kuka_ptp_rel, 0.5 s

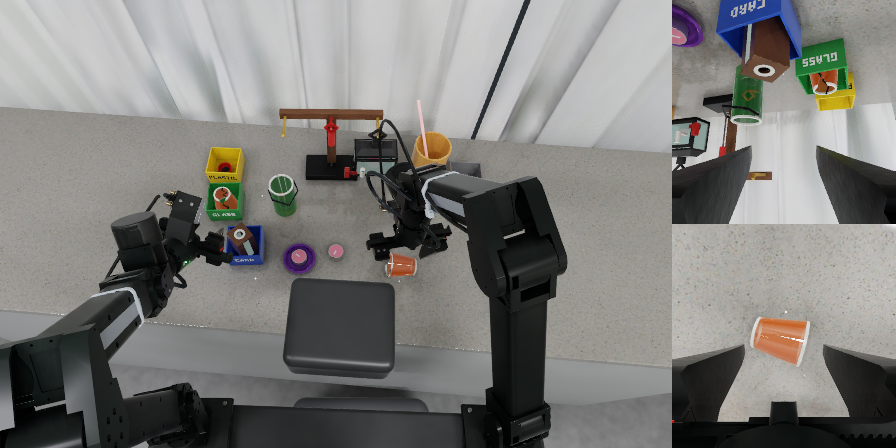R joints 20 124 78 -48 -4 8, 330 -122 78, -13 1 -99, -20 98 4, 74. L joints 14 80 26 11 24 22, 337 265 185, 74 -23 -64, 30 95 0, 49. Camera -17 17 920, 45 1 -89, 2 -100 0

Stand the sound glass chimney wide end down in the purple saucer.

R: PTP_REL {A1 -3.09, A2 -1.86, A3 -3.50, A4 3.46, A5 -4.51, A6 17.37}
R: GRIP(75.5)
L: GRIP(50.4)
